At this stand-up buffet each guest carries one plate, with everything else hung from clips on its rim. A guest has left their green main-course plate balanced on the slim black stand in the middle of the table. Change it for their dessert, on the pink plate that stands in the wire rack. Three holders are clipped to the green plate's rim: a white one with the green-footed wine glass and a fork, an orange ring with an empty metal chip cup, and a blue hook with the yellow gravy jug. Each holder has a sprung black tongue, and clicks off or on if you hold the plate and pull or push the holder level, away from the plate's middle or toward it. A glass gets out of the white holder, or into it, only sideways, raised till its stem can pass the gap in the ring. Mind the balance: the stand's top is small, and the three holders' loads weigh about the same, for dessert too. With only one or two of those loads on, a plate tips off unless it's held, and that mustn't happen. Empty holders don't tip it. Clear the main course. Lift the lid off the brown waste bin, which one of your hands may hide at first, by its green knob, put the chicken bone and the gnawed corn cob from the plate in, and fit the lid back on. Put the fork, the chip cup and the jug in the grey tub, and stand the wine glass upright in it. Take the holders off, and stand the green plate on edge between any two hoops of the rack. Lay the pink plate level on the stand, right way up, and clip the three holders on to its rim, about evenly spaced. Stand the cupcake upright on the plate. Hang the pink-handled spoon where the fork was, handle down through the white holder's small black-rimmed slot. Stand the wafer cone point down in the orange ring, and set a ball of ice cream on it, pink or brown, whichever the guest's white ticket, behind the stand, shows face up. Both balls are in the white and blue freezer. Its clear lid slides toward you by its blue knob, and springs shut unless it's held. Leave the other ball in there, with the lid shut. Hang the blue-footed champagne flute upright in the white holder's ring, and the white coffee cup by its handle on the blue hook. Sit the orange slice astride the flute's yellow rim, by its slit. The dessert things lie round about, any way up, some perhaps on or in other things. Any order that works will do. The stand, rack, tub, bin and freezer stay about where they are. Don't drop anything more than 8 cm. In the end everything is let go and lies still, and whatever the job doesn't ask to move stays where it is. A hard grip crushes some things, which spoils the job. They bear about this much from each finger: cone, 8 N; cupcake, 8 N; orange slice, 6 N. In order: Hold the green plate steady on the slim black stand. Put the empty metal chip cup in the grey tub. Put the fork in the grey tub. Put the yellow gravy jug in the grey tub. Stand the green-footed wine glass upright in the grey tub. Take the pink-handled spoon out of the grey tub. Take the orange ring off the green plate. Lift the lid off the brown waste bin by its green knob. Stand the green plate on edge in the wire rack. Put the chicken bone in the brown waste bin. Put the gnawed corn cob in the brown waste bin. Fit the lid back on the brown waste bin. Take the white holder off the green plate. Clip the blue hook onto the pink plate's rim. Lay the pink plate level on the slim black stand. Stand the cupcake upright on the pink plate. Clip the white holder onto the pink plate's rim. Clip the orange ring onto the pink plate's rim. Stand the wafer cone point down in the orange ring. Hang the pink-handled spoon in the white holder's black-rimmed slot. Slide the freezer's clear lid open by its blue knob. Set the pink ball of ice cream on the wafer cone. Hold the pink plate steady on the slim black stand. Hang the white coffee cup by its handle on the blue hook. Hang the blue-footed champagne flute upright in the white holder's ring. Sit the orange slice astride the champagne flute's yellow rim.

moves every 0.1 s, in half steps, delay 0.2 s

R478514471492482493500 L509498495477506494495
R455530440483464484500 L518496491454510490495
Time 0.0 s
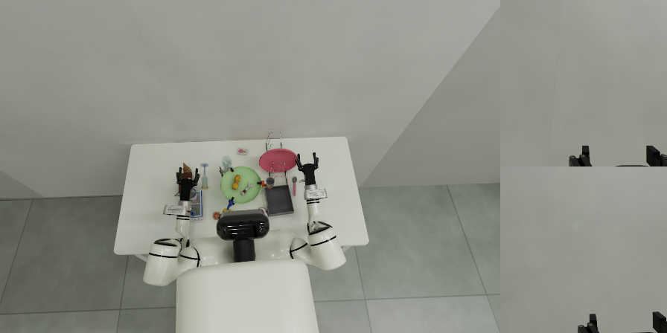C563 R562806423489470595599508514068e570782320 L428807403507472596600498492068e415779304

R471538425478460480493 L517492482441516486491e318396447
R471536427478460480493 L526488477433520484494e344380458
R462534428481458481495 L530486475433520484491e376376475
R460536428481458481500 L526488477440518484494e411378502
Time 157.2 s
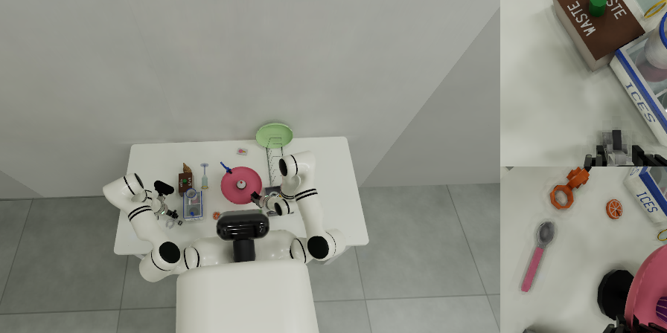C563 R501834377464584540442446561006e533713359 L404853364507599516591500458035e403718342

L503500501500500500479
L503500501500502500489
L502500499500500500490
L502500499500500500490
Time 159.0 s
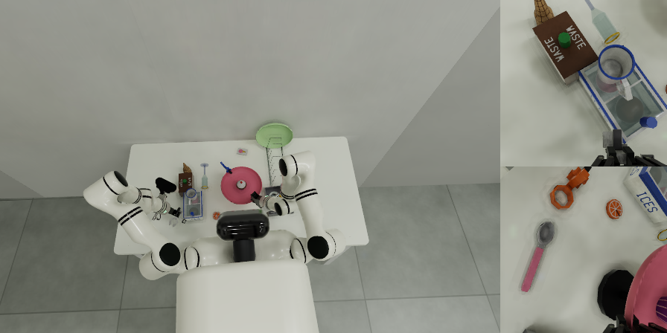C563 R501834377464584540442446561006e533713359 L419830359512597520589498455012e400698334

L608478490496500502490
L613488490495504503490
L613496492493500504490
L613498495493500504490
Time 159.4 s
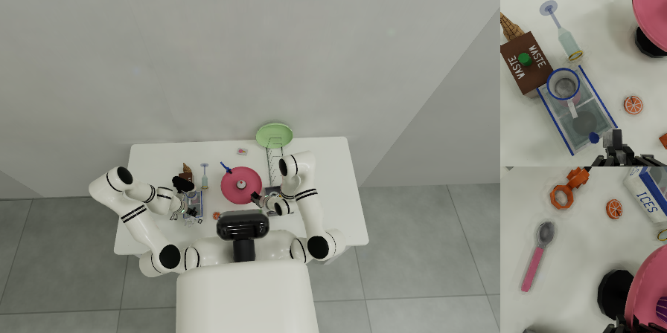C563 R501834377464584540442446561006e533713359 L439824357510598517591498459012e410694337

L610504507496498505490
L610510516497496504490
L606518525500496504490
L604522533503498505490
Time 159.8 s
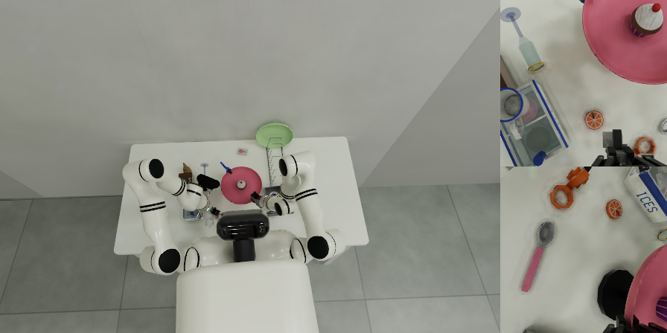C563 R501834377464584540442446561006e533713359 L462825358507599514592499462012e430696345

L559516518
L518506500e509514504
L496502500e493506504
hold
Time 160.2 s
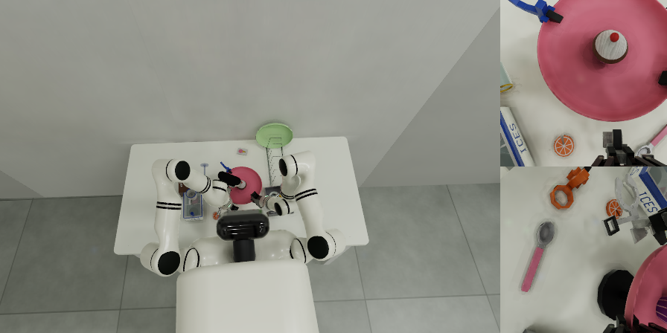C563 R501834377464584540442446561006e533713359 L475828362504599515593502462012e443700347

hold
hold
L504500512
L509500522
L509502522
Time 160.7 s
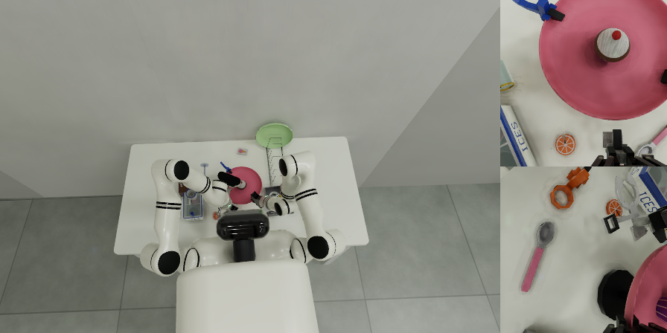C563 R501834377464584540442446561006e533713359 L475828363504599515592502462012e442701347

L509504520
L507504517
L507502514
L507502514
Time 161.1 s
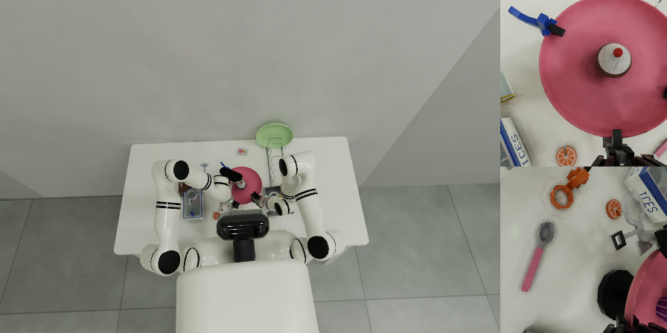C563 R501834377464584540442446561006e533713359 L477828367504599515593502462012e442703348

L508500516
L505502504
L504500503
L504500503
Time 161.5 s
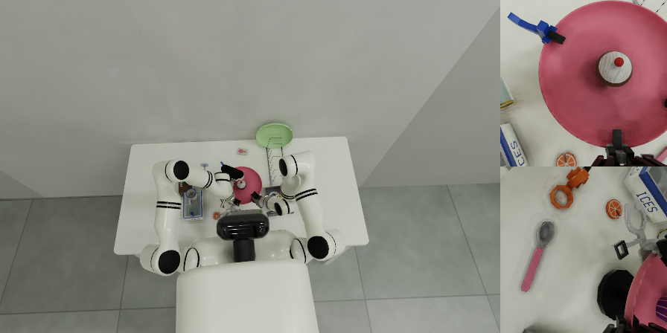C563 R501834377464584540442446561006e533713359 L478828370504599515593502462012e442704349

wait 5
L503498501502500499514
L503498501502500499513
L500500500500502500510
L495502496
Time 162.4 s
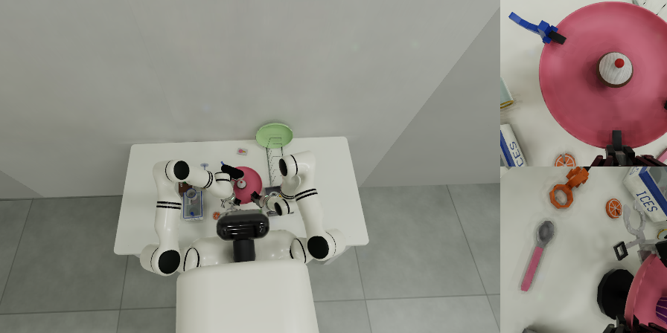C563 R501834377464584540442446561006e533713359 L479828370505599516593501462022e442704349

L496500497
hold
hold
L498482496
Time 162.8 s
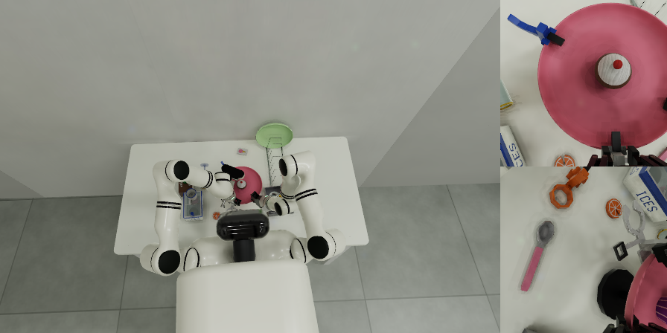C563 R501834377464584540442446561006e533713359 L478828370505599515593501462023e442703348

L496462493
L499454494
L496456493502502499500
L495472491502506499500
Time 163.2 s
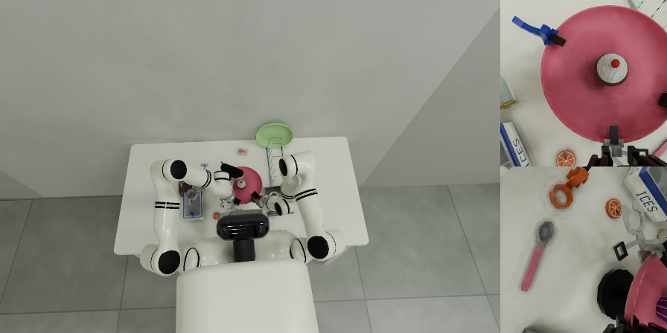C563 R501834377464584540442446561006e533713359 L478822369505599515593501462023e440700347

L494486492502508499500
L493498490503512496500e477498499
L490502489504516495500e472500499
L479516473504530491500
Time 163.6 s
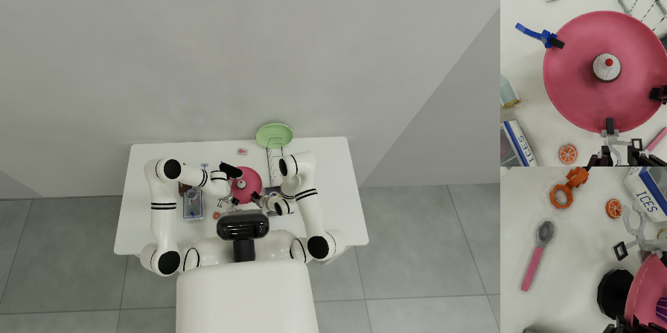C563 R501834377464584540442446561006e533713359 L476818367507598516590501457023e436696346

L468528460507544487500
L457536453509550486506
L461534453509552486506
L460536451509552486500
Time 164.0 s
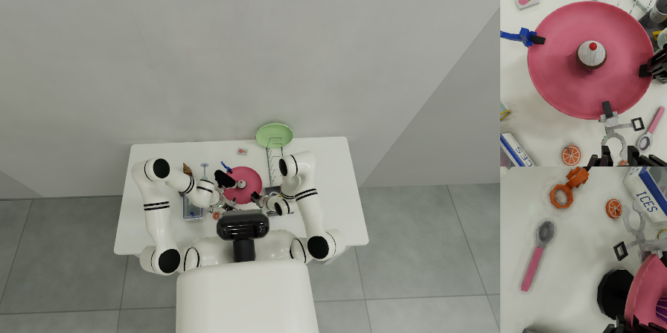C563 R501834377464584540442446561006e533713359 L471823360519596518574498433026e424699345

L460536451509550486500
L457536448508548485505
L457536448508548485505
L454536452507548487500
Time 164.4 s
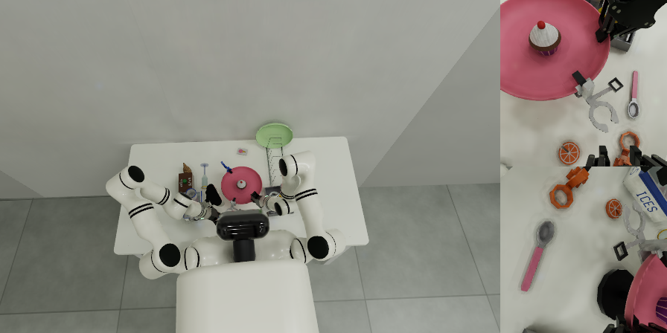C563 R501834377464584540442446561006e533713359 L463830349536592514541497409031e404709340

L458536450507548487500
L475522470504526491500
L489508488
L500498500
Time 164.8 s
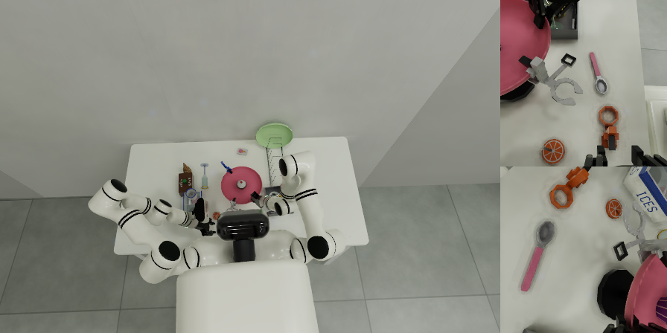C563 R501834377464584540442446561006e533713359 L456837341546588506512500401034e393715333

hold
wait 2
L514516501501500488500
L527532504501502477500
L530540498501500472500
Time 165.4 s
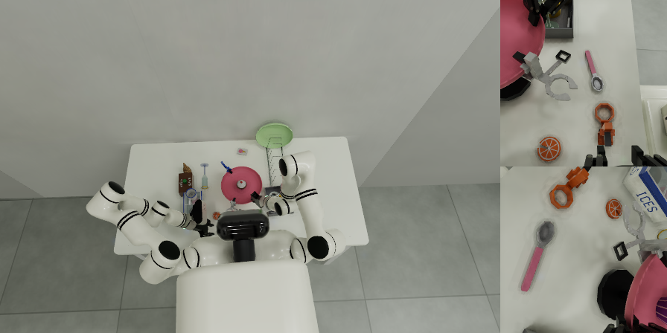C563 R501834377464584540442446561006e533713359 L457837342550587507512501401034e390720330

L534538496500500470500
L530534493500500482500
L528530497
L527526499
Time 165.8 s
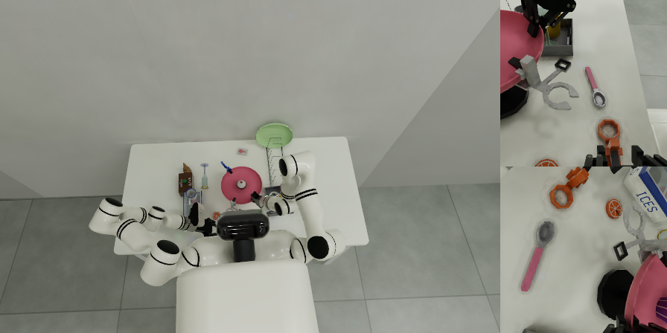C563 R501834377464584540442446561006e533713359 L462845342564577507511500401034e387734325

L522528502
L519524501
L516518501
L509510500
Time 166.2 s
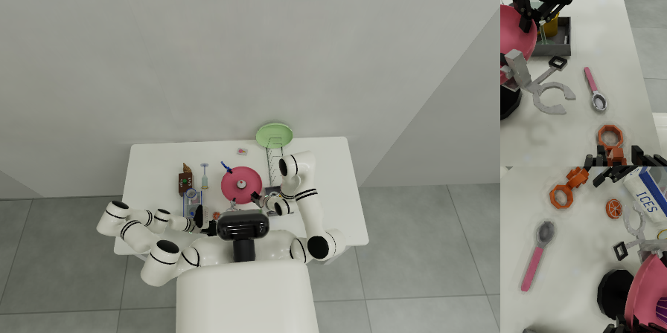C563 R501834377464584540442446561006e533713359 L467850342564576507511500401034e389740325

L504504500
L500502500500498500466
L498502501500498500466
L500502500498500501480
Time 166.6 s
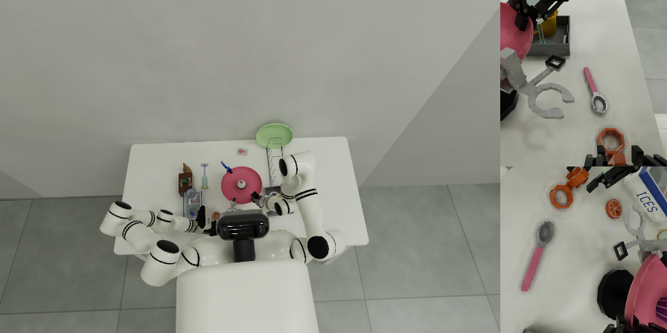C563 R501834377464584540442446561006e533713359 L469851342564576507511500401020e390742326

L500500500498500501489
L500500500500500500489
L499500498500500500489
hold
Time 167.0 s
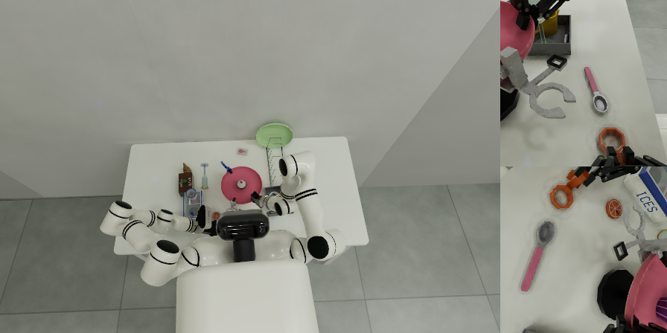C563 R501834377464584540442446561006e533713359 L469851342564576507511500401011e390741326

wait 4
L501478502
L501456502
L504440507
L507436512501498502490
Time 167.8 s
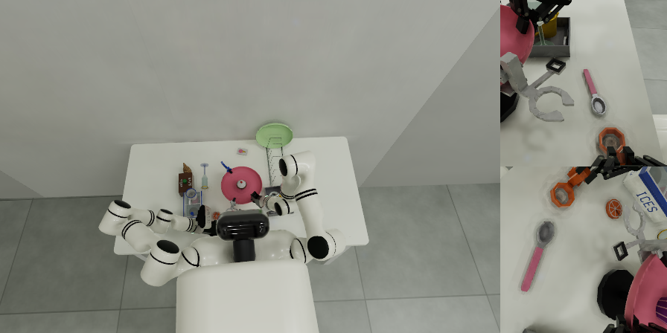C563 R501834377464584540442446561006e533713359 L469847342564576506511499401011e389737327

L514416518500496500490
L517400520
L518394525498498501490
L518396525
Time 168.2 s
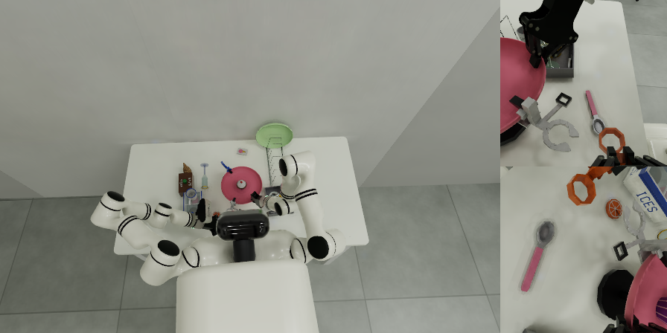C563 R501834377464584540442446561006e533713359 L472830344564576507513498401011e390722329

L523394526501498502490
L527396529e531400490
L538406541502500499490e543416495
L549414549504502500490
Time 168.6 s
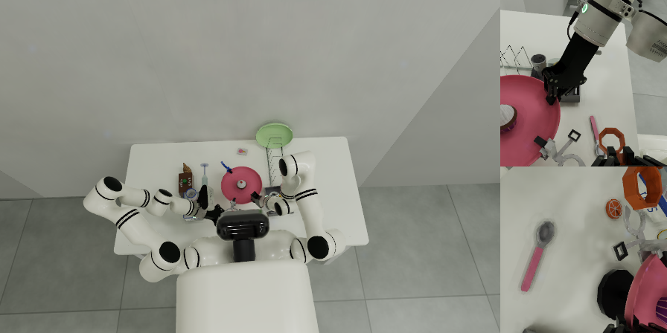C563 R501834377464584540442446561006e533713359 L477809349563577507517495402011e397702332

L561432563
L569446570
L574462572
L578472570
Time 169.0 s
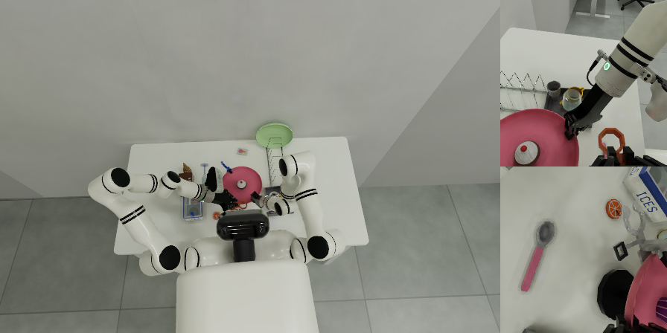C563 R501834377464584540442446561006e533713359 L488794362563577509518497402011e409689334

L576478571
L578478570500502500490
L578490570e570526531
L576502566501502502490e568542534
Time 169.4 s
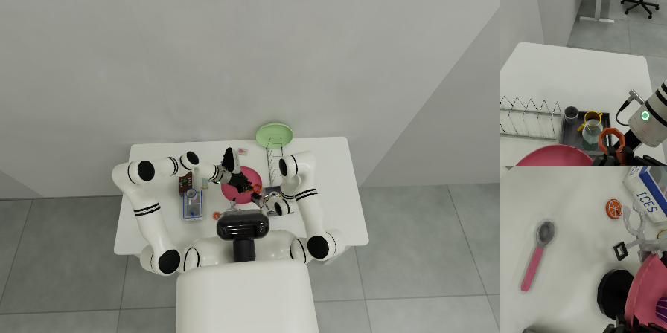C563 R501834377464584540442446561006e533713359 L503788378563577509518497402011e425689340

L563532555
L553552544
L536582529498502501490
L527600522501502502490
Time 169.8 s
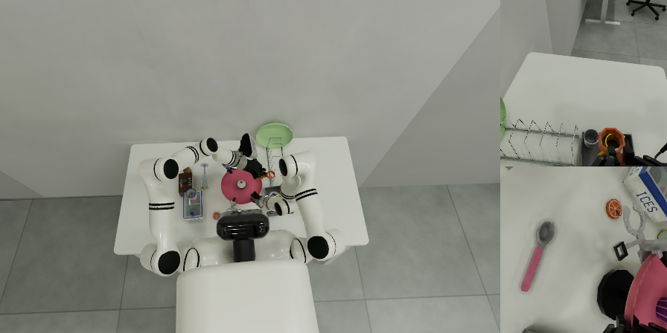C563 R501834377464584540442446561006e533713359 L516792392563577510518498402011e438699347

L522612516
L522610516500502500490
L519612510
L518614509500502500490
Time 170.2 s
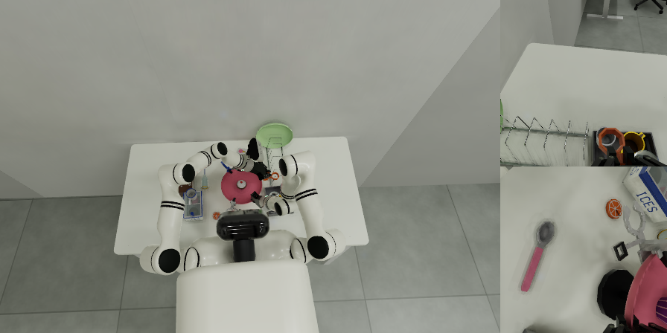C563 R501834377464584540442446561006e533713359 L521813398563577511517500401011e446719350

L511572499
L506528486
hold
hold
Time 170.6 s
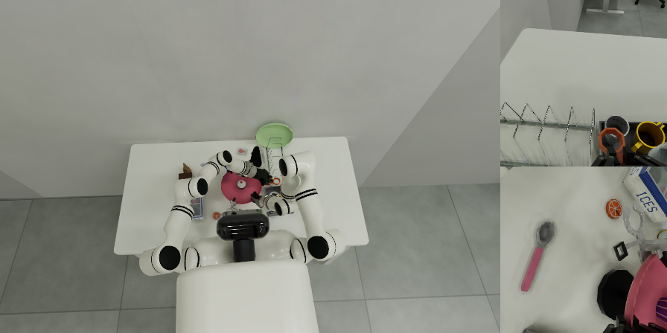C563 R501834377464584540442446561006e533713359 L523827399563577510516500401011e451736349

hold
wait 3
L499500498503502501490
L499500498504504503490
L490498498
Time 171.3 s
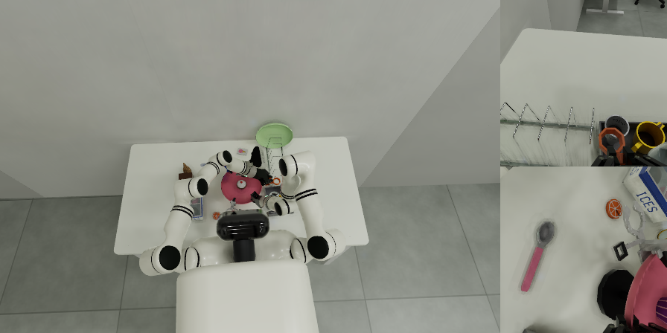C563 R501834377464584540442446561006e533713359 L523827399562577511516501401012e451736349

L478500498
L474498498
L474498498
L478500498
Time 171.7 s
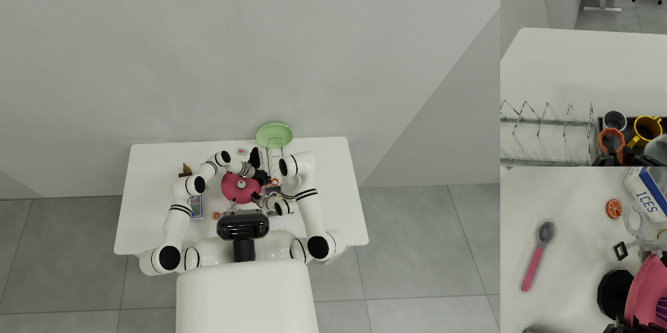C563 R501834377464584540442446561006e533713359 L520827398562578510514502401012e448733350

L481500499
L483502498
L480504497
L485504497
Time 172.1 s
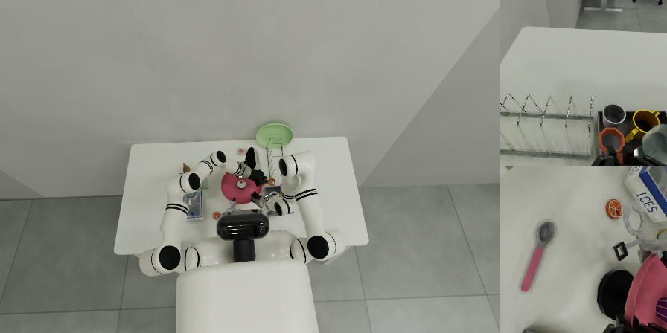C563 R501834377464584540442446561006e533713359 L517826398562577511515502401012e445731351

L493504499
L496502500
L496502500
L496502500
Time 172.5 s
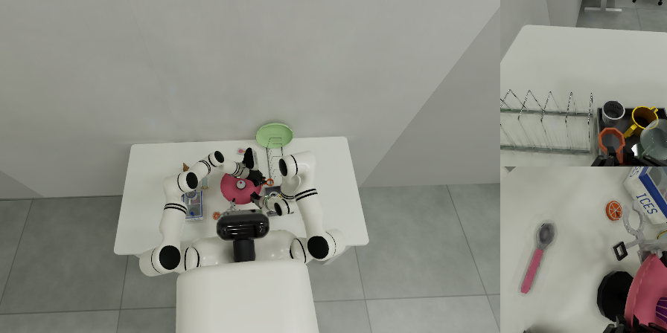C563 R500834377463584540442446561006e533713359 L515827398562578511515502401012e443730351

L496502500
hold
hold
hold
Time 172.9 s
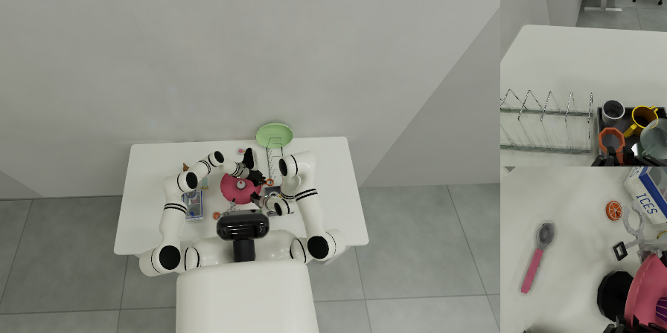C563 R500834377463584540442446561006e533713359 L515827398562578511515502401012e443730351

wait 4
L500500500500500500514
L500500500500500500512
L502500499500500500509
L504500498
L504498498
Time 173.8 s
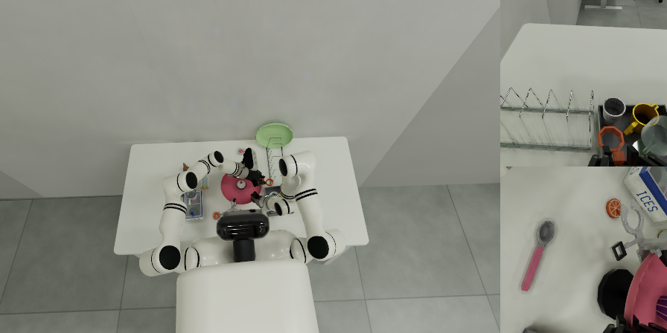C563 R501834377464584540442446561006e533713359 L514827398562578511515502401023e443730351

L504498498
L489480497
L473462496
L466456504501496497500
L466462504
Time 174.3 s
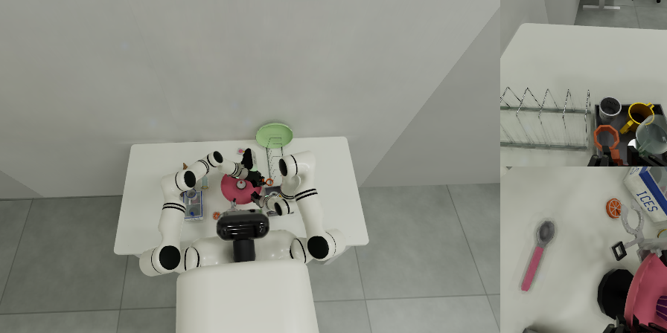C563 R501834377464584540442446561006e533713359 L512824396562578510514502401023e440726351

L469476505497490499500
L469486510496484500500
L446492517491470500500
L424494527487454498500
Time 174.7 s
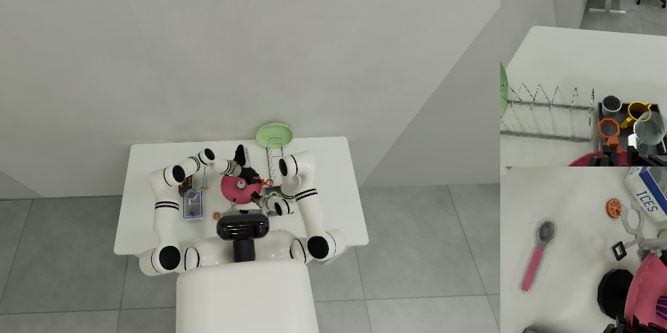C563 R501834377464584540442446561006e533713359 L505819397562578513521500402023e433719351

L400500537487446498505
L390504536487442500505
L385510531489444501500
L385514527492450502500e443490483
